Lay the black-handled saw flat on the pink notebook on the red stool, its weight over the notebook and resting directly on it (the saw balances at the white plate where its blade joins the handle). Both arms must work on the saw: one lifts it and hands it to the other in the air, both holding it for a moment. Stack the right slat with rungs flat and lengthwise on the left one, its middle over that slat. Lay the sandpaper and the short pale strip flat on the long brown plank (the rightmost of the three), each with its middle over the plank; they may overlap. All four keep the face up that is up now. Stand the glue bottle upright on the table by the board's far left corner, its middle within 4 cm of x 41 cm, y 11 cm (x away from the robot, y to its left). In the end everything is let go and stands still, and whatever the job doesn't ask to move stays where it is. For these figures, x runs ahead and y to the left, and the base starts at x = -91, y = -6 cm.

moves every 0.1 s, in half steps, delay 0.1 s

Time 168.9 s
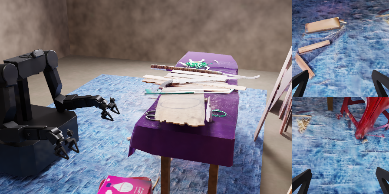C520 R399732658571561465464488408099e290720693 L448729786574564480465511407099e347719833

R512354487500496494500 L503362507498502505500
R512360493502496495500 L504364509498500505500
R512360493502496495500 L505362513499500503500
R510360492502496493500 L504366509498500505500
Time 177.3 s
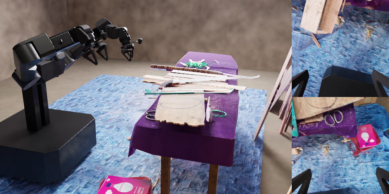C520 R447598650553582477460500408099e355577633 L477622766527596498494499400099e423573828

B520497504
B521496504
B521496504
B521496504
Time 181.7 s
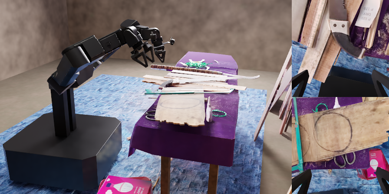C520 R506598639554582481468500405099e416577615 L527622757527596500502499400099e468573814

B521497504
B521497504
B521497504
B520497504
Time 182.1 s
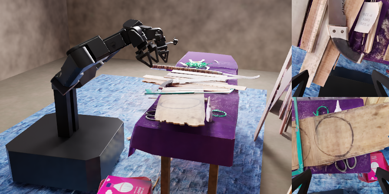C520 R512598638555582481468500405099e422577613 L532622757527596500503499400099e472573813

B520497504
B520497504
B521497504
B521498504
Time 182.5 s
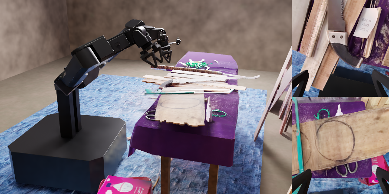C520 R517598637555582482469500405099e428577612 L536622756527596500503499400099e476573812

B521498503
B521498503
B521498504
B521498504
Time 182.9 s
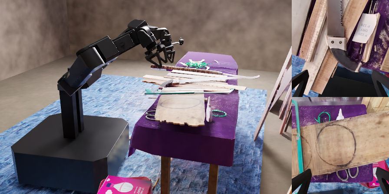C520 R523598636555582482470500405099e433577610 L541622755527596501504499400099e481573811

B521498504
B521498504
B521498504
B521498504
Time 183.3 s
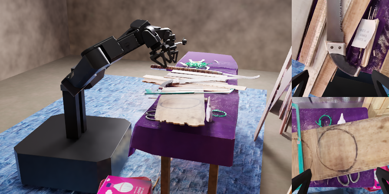C520 R528598636555582483470500404099e439577609 L546622755527596501505499400099e485573810

B521498504
B521498504
B521498503
B521498503
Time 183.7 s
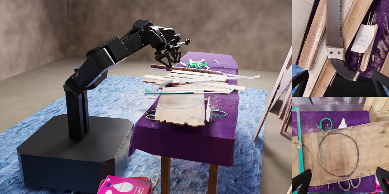C520 R534598635555582483471500404099e445577607 L550622754527596501506499400099e489573809

B520498504
B516499503
B511499502
B506500501
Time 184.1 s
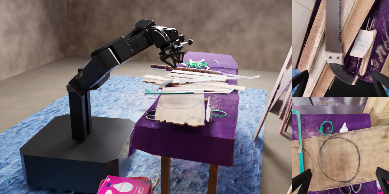C520 R539598634555582483472500404099e450577606 L555622754527596501506499400099e493573808

hold
hold
hold
R513522493500498498494 L496514503502498502500
R526544487499498496494 L493528503507496503500
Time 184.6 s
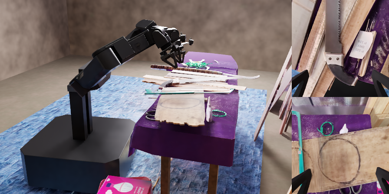C520 R540597634556581483472499404098e451578606 L556622754527596501507499400099e494573808

R531568482500498498489 L488538502509498504495
R532582478500498500492e515532483 L486542499507500505495
R528576474502498498489e507530482 L486546499507500505494
R523572471500498500493 L484548501507498507500
